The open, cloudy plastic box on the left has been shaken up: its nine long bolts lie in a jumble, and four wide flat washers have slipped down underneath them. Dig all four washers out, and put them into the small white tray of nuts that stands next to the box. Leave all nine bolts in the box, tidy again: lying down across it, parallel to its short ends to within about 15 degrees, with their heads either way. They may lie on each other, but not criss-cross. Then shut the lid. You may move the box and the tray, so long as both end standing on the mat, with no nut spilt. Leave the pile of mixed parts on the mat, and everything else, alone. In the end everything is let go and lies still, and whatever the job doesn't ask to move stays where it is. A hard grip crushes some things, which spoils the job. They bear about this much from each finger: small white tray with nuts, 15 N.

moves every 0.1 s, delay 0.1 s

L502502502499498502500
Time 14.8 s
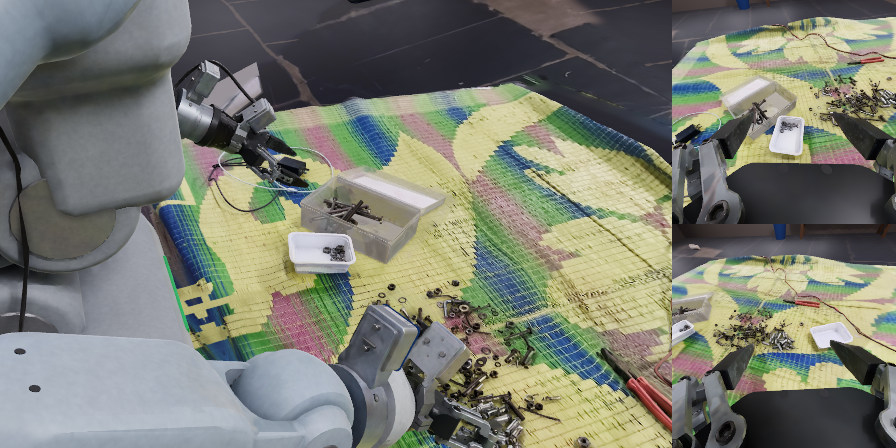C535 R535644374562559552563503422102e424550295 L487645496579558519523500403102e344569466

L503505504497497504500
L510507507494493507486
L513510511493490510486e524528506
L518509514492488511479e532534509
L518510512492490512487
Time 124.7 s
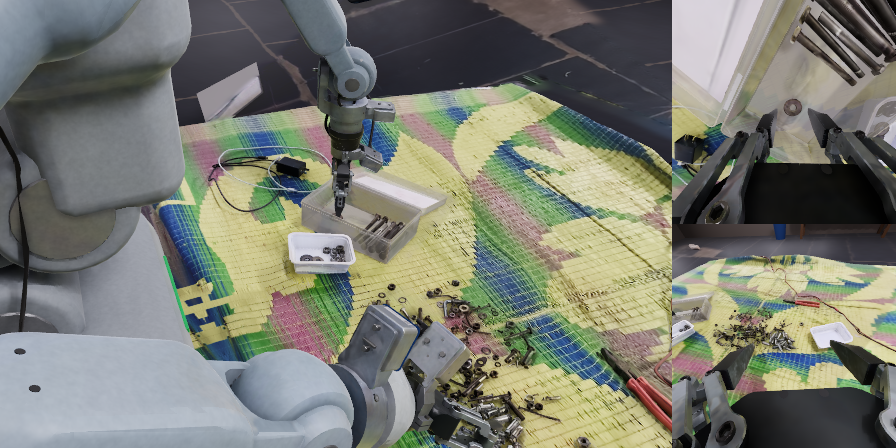C535 R535644374562559552563503422102e424550295 L500693535491600498504498400042e465537535

L498508500e509502493
L499506500e511500492
L499504502
L500504503
L499505500
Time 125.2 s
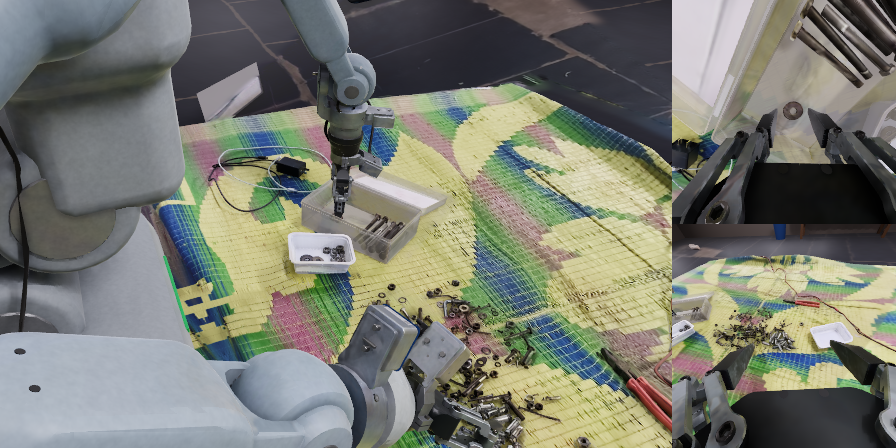C535 R535644374562559552563503422102e424550295 L500696535491600498504498400042e468539533

L498505499
L500500500
hold
L500499500
L499500500
L499500500500500500494
L499500499500500500494
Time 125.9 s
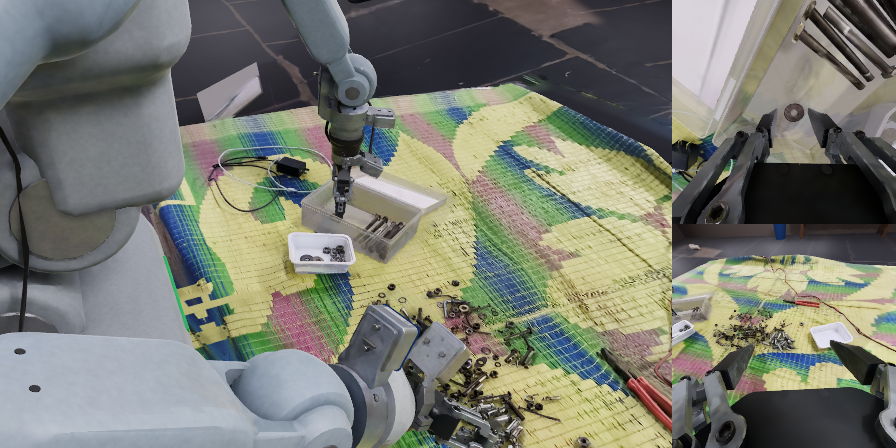C535 R535644374562559552563503422102e424550295 L501696535491600498504498400042e468539532

L499500499500500500487
L499500500500500500487
L499500500500500500487
L499500500500500500487
L500500500500500500487
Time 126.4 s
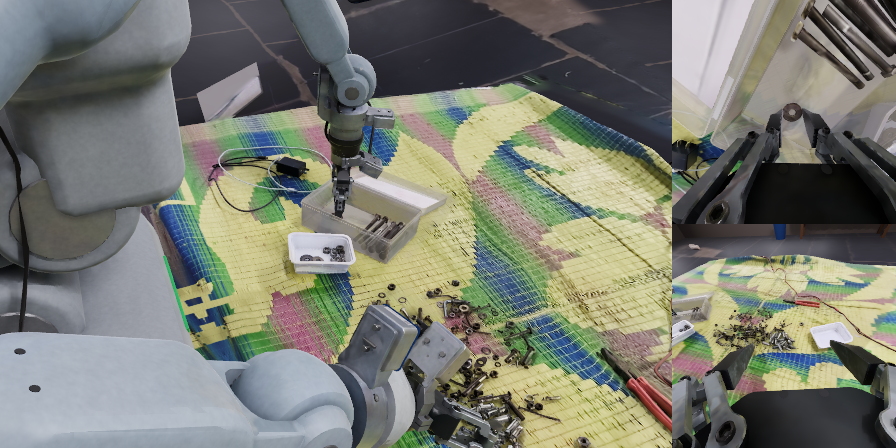C535 R535644374562559552563503422102e424550295 L500696535491600498504498400026e468539533

L500500500500500500487
L500500500500500500494
L500500500500500500494
L501491500500500500494
L502481500500499500504
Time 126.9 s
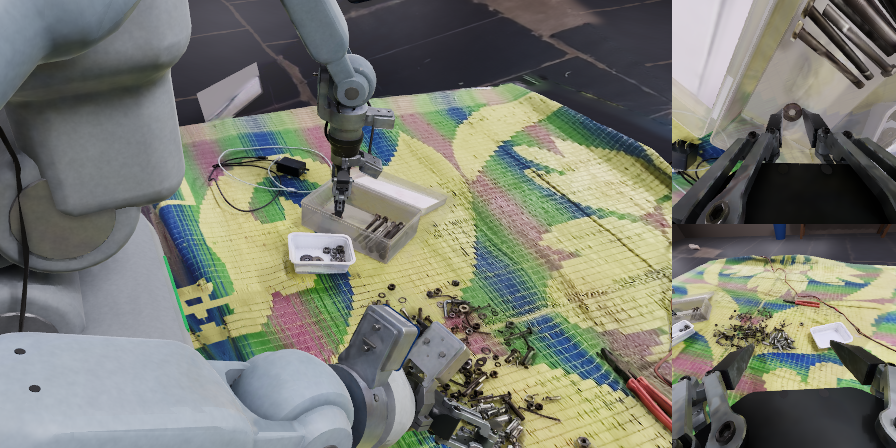C535 R535644374562559552563503422102e424550295 L500696535491600498504498400026e468538533

L502465498
L501455494500498500500
L498463480500497500500e499463506
L494476468499496500500e504472500
L489486466499498501500
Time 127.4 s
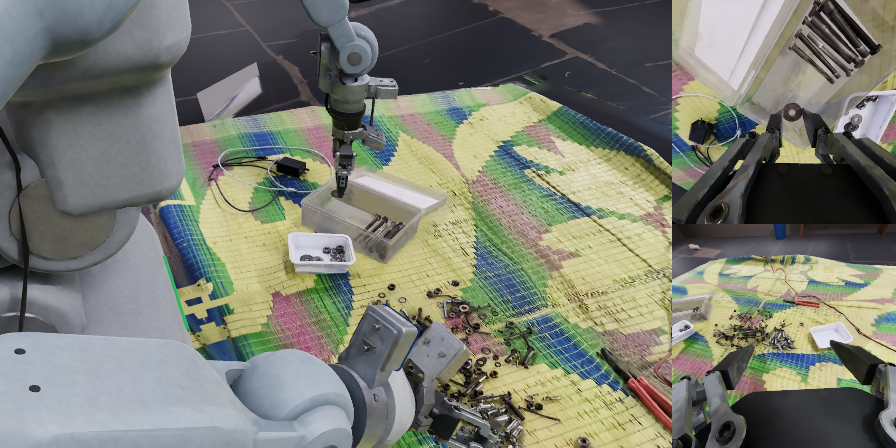C535 R535644374562559552563503422102e424550295 L501680532492600498509499400026e466525538

L489491467500497501500
L489495464500496501500
L489497459499497500500
L494498473
L495502475499499500500
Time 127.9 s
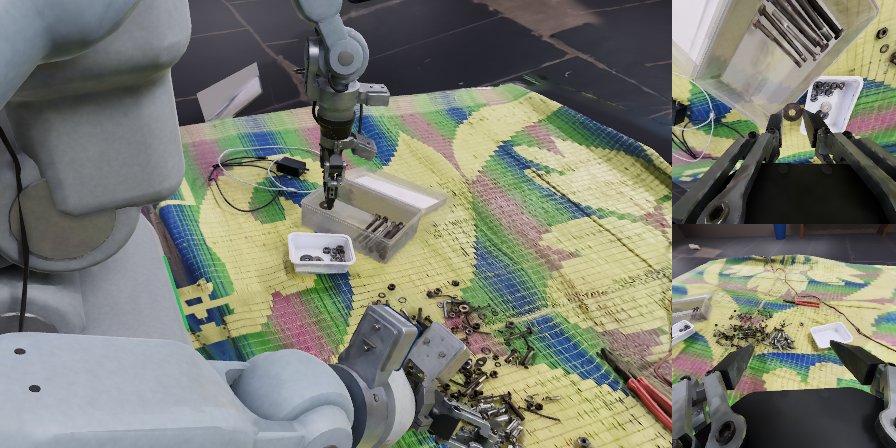C535 R535644374562559552563503422102e424550295 L496677518492600499515500401026e466520537

L496506477500497500500e510504493
L493507472e510506492
L492506480500499501500
L493505484
L497503486
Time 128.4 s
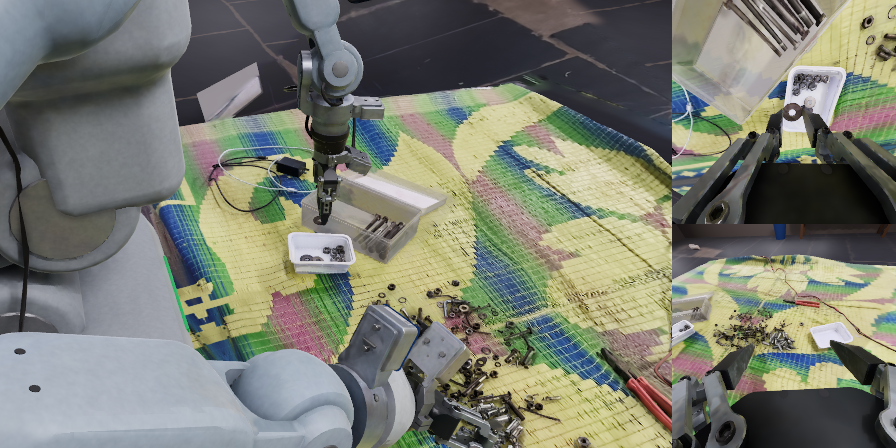C535 R535644374562559552563503422102e424550295 L493679507492600498519500402026e469522535

L498503489499499500500
L498503490
L498503490
L498503489500499500500
L498503490
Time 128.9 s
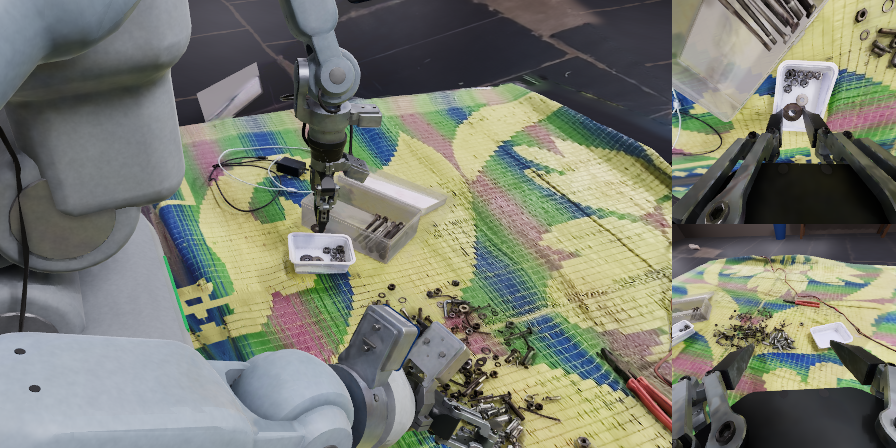C535 R535644374562559552563503422102e424550295 L492680503492600498520499402026e470524534

L497502490
L498501493
L500501495
L501501497
L501500498
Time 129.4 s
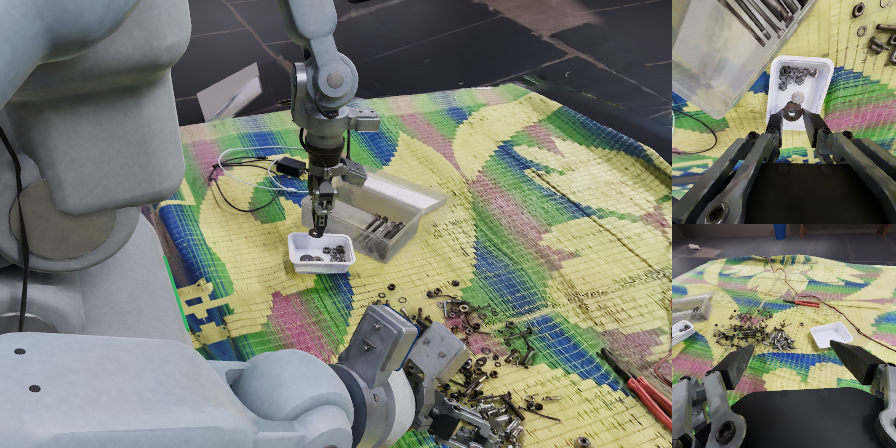C535 R535644374562559552563503422102e424550295 L491681501492600498521500402026e471525534

hold
hold
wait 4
L498515500
L497530499501499500500
L496525500
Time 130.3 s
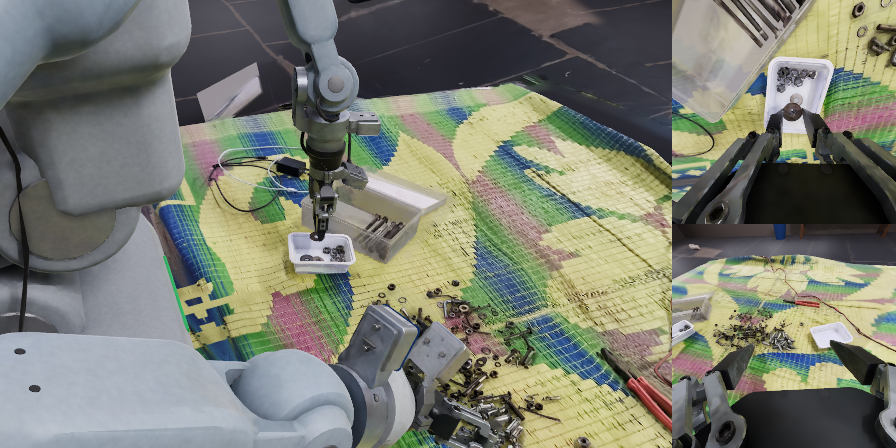C535 R535644374562559552563503422102e424550295 L491683500492600498521499402026e471526533

L497518500
L500517501
L499512500500500500514
L500505500500500500510e496507501
L502501500500501500507e496503503
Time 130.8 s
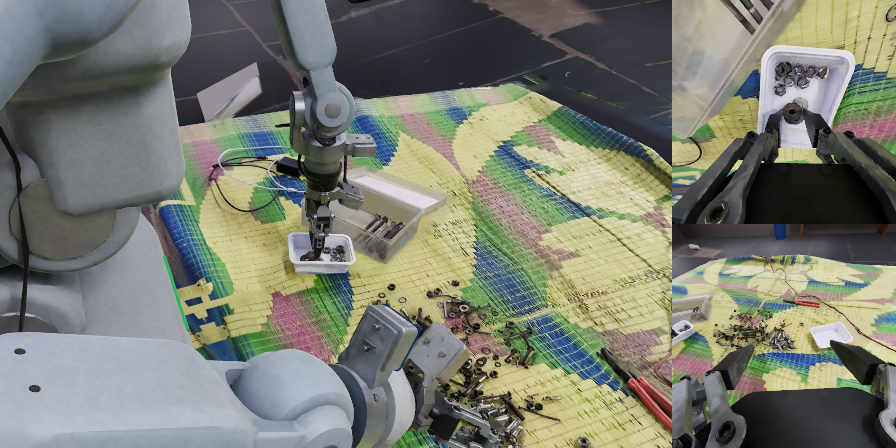C535 R535644374562559552563503422102e424550295 L489693500491600499522501402028e472535530

hold
L499500502
L498500502
L499492502500498498500
L501485501499497496500
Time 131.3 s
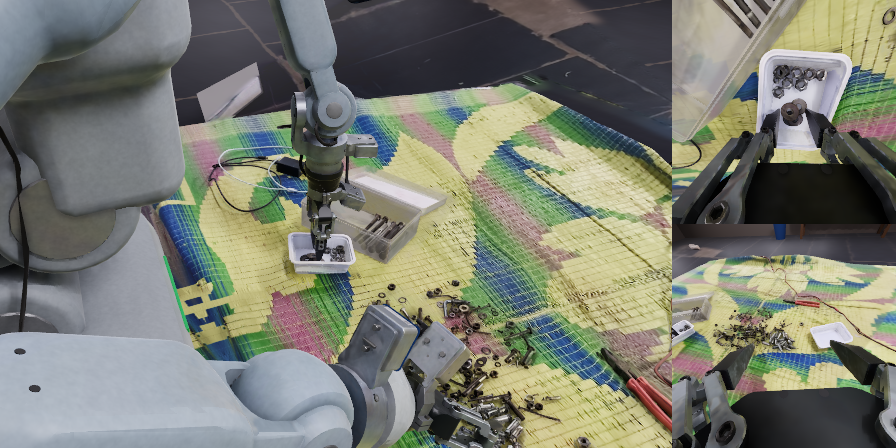C535 R535644374562559552563503422102e424550295 L490692500492600498522500402035e470534532

L502471502496493493506
L503462503494491490506
L503467514493489488506
L501476521493489488500e445486531
L499487532493488488500e443495526
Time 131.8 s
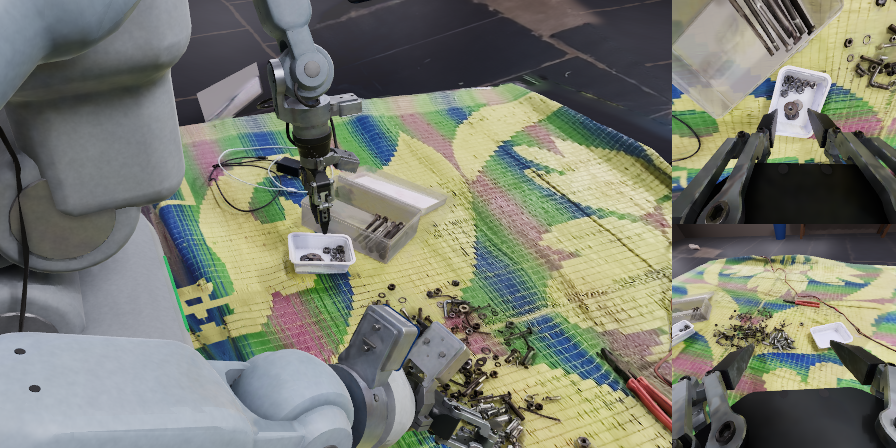C535 R535644374562559552563503422102e424550295 L492679505509599491535488407042e457525543

L502492532493488487500
L502497523496492492500
L499498526496492493500
L502496530494490489500
L499499531497492492500e468504506
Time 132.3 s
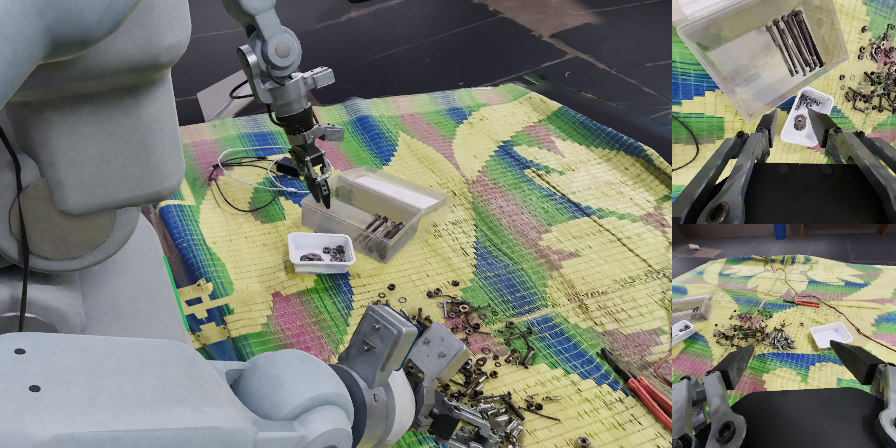C535 R535644374562559552563503422102e424550295 L494675518530594483546470416042e436523551

L499499529497492493500e470506504
L505495529494490489500
L501498529497492492500
L499499529497492493500
L505495531494490489500
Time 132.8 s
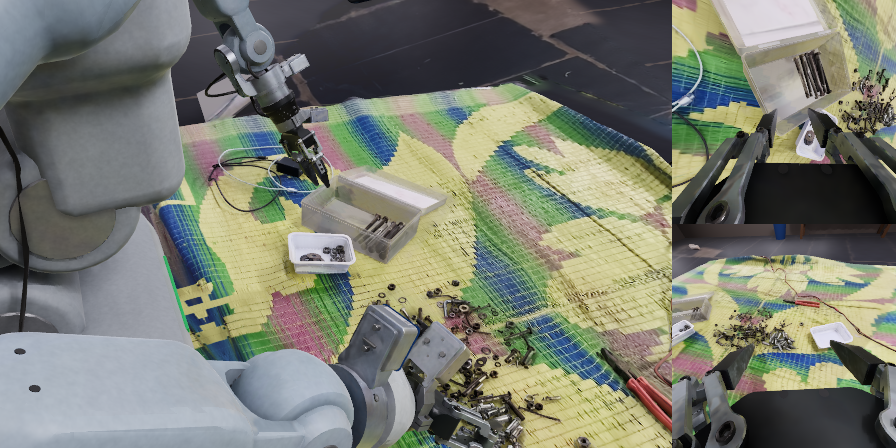C535 R535644374562559552563503422102e424550295 L493674531544588482552459425042e423525554

L499498531497491492500
L497499531497492493500
L504495531494490489500
L499499530497492492500e487511499
L498501530497492493500e489514498
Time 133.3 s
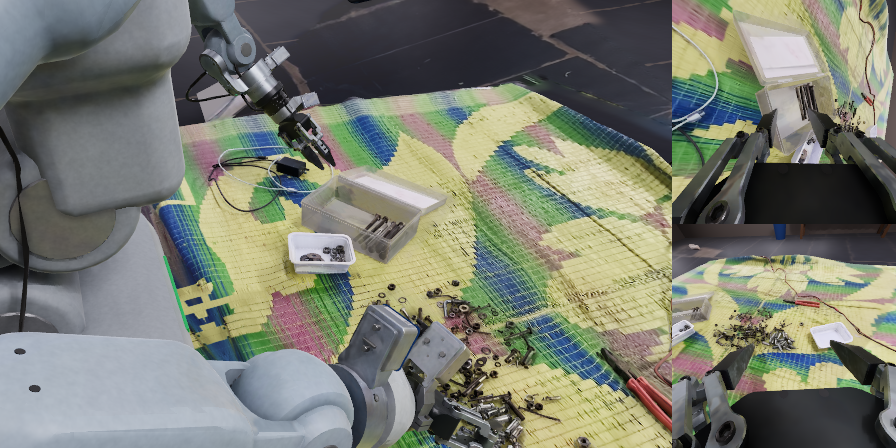C535 R535644374562559552563503422102e424550295 L497671544562576481554442439042e417529553

L504497532495490489500
L500500528497492493500
L504512521497493493500
L516517519495491490500
L509517515497494494500
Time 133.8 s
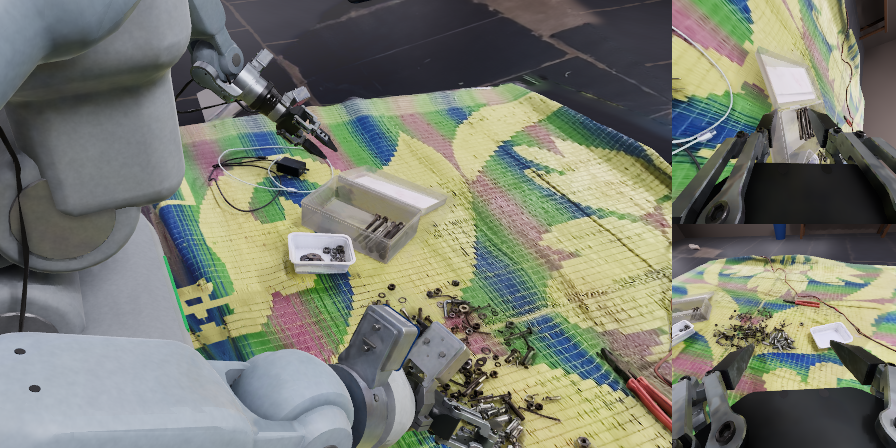C535 R535644374562559552563503422102e424550295 L498671557575565487553430452042e416537552

L506518511499496496500e500529491
L511517508498496495500e499531488
L512518504498496496500
L508514506499497497500
L507511505499497497500
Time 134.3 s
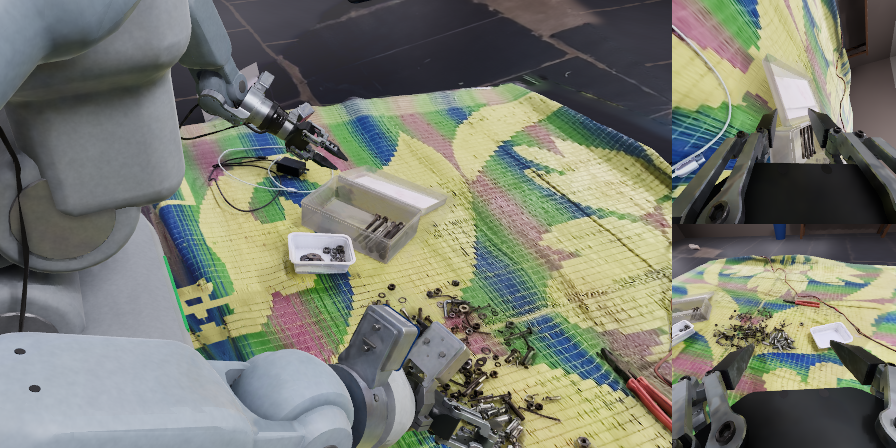C535 R535644374562559552563503422102e424550295 L504680562582557491550423460042e419552547

L505509503499498498500e494519491
L504508502499499499500e490517492
L504505505499497498500
L505506504499498498500
L505507501499499498500
